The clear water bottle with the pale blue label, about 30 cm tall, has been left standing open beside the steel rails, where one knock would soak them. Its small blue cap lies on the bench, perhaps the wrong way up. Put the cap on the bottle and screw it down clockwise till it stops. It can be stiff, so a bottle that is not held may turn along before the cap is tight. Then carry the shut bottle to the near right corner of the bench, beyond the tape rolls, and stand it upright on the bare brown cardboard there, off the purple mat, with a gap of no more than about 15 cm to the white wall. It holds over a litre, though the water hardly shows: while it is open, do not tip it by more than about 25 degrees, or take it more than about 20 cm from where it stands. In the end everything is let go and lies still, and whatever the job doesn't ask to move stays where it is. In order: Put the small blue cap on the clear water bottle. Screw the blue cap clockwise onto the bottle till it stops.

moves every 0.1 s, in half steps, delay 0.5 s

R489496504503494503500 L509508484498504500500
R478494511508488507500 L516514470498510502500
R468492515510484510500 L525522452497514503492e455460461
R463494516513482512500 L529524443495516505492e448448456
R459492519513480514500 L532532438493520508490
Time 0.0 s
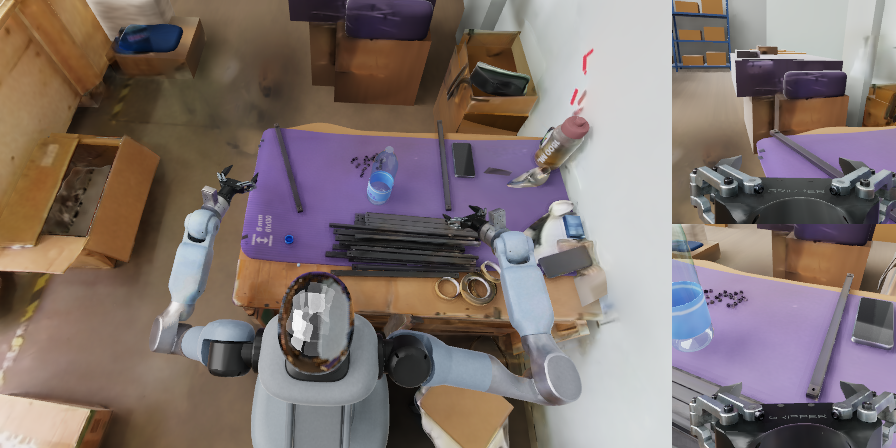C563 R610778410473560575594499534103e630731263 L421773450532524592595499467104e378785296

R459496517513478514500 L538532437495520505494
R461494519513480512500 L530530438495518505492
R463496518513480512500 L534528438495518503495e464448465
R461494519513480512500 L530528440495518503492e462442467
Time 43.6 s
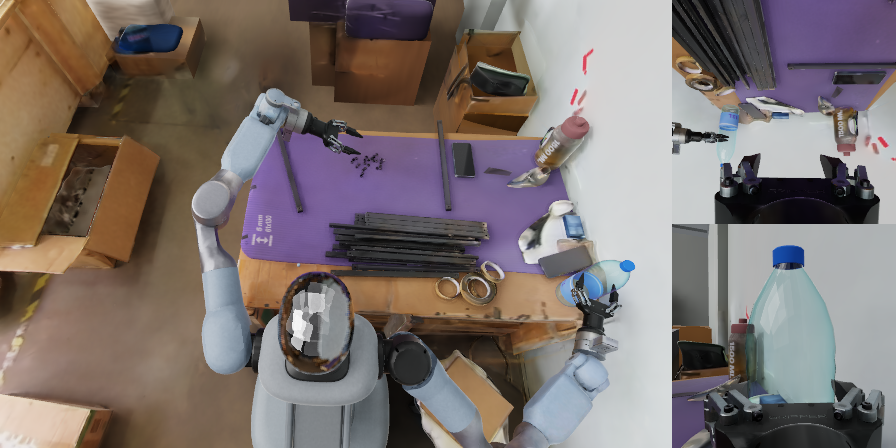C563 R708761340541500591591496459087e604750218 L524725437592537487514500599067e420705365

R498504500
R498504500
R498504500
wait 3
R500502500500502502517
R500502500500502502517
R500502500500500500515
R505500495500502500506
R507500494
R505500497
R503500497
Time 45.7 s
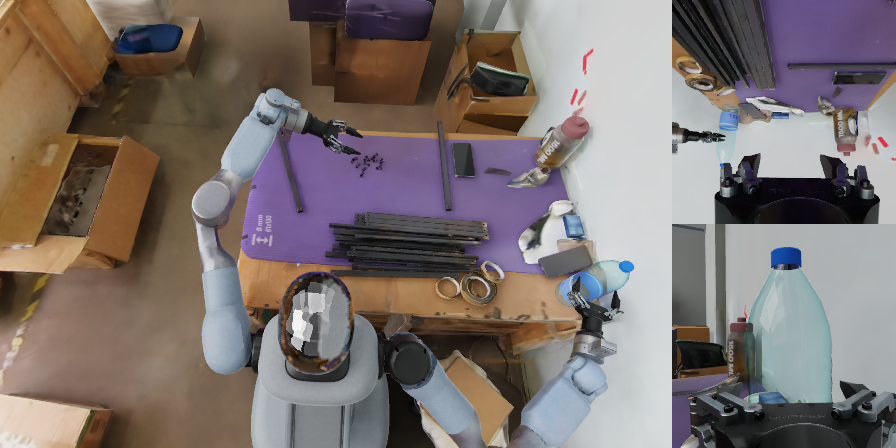C563 R706761336542500591591497458103e600750215 L524725437592537487514500599067e420705365

R483494479
R486496474
R488496482
R492496491
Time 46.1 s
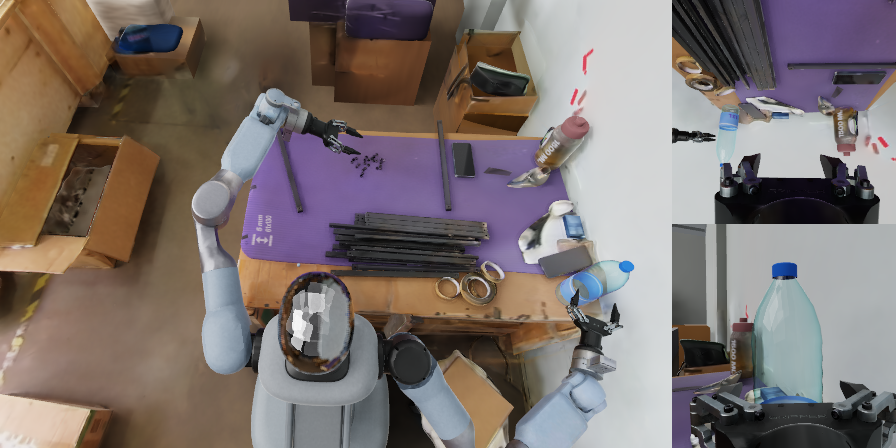C563 R702761326543500591590497458103e594749209 L524725437592537487514500599067e420705365

R492496491
R492496490
R491496488
R492496490
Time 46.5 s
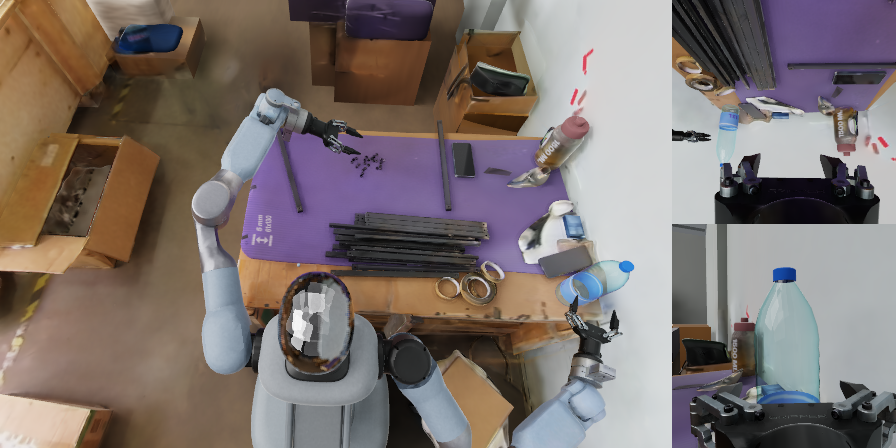C563 R700761322542500591591497458103e591749207 L524725437592537487514500599067e420705365

R492496490
R492496493
R496496499
R497496503
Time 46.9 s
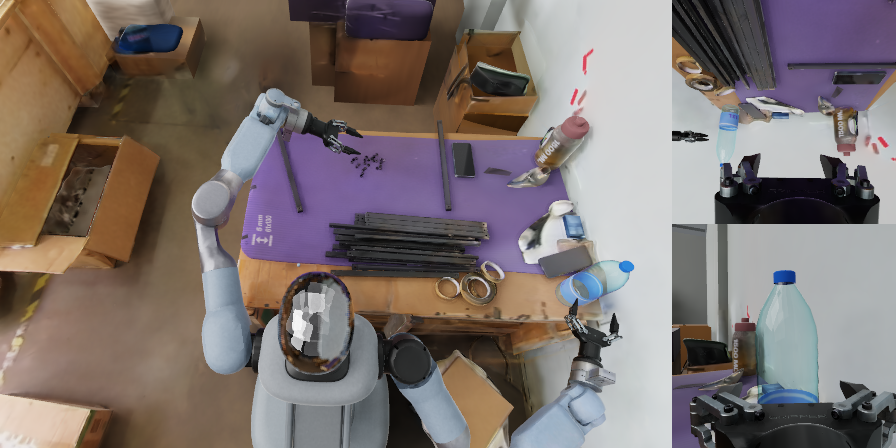C563 R698761319542500591591497458103e589749205 L524725437592537487514500599067e420705365

R498498502
R498498502
R497498503
hold
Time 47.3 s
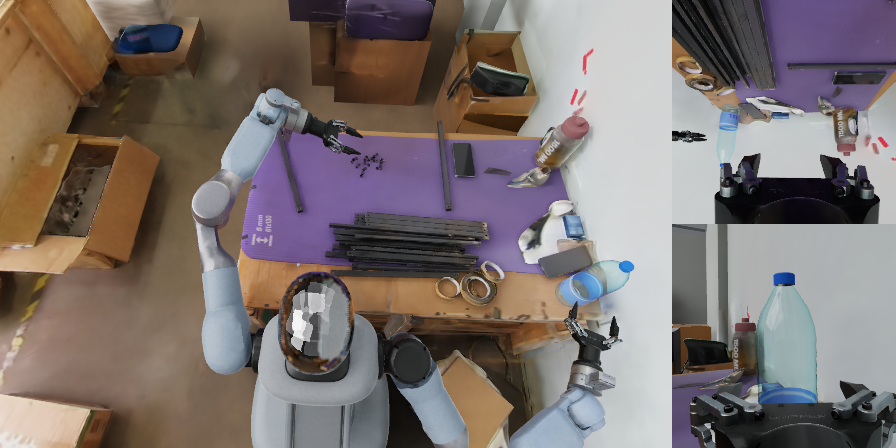C563 R698760318542500591591497458103e587749205 L524725437592537487514500599067e420705365

hold
hold
hold
hold
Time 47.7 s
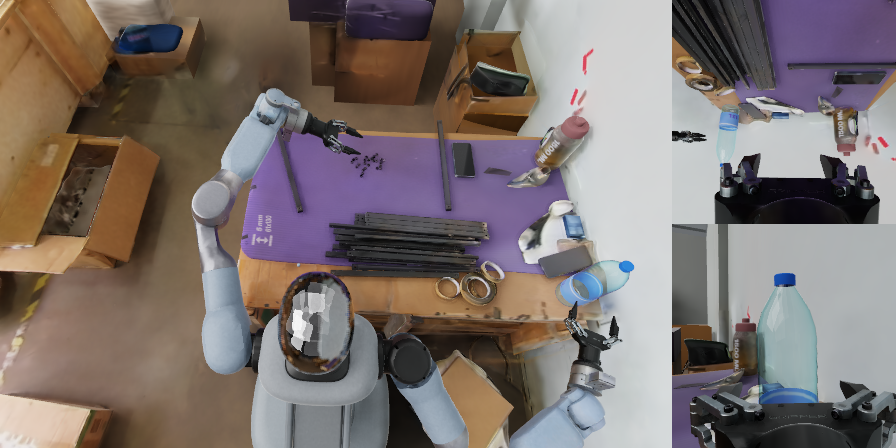C563 R697760318542500591591497458103e587749205 L524725437592537487514500599067e420705365

hold
hold
hold
hold
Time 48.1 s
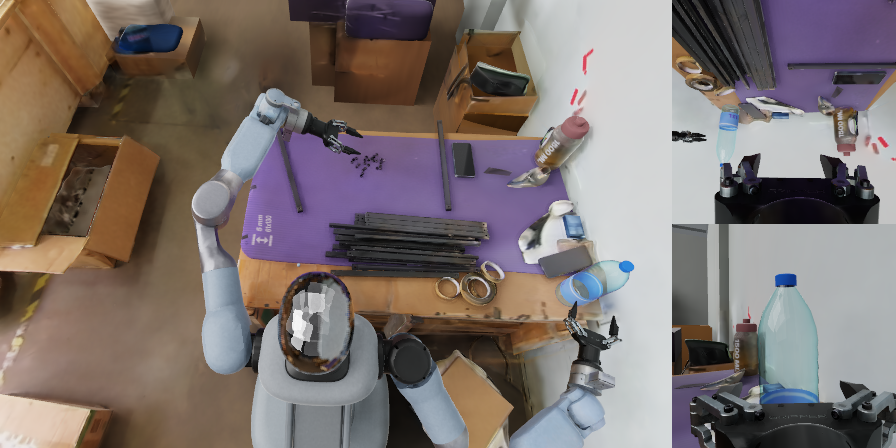C563 R697760318542500591591497458103e587748205 L524725437592537487514500599067e420705365

hold
hold
hold
hold
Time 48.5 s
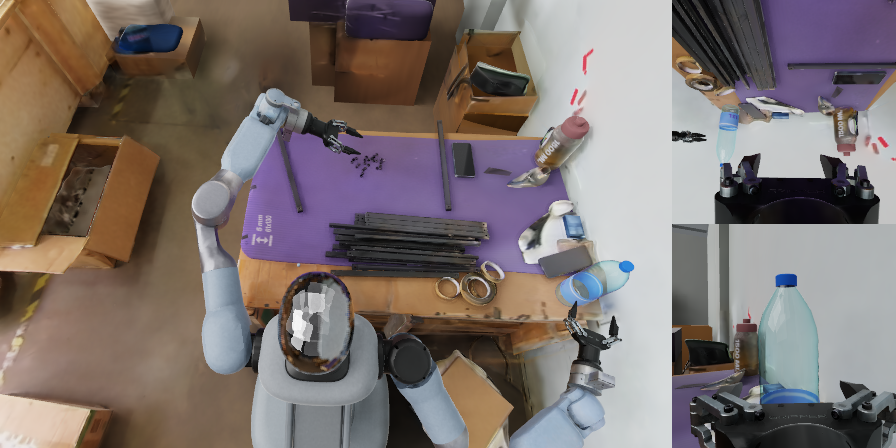C563 R697760318542500591591497458103e587748205 L524725437592537487514500599067e420705365

done
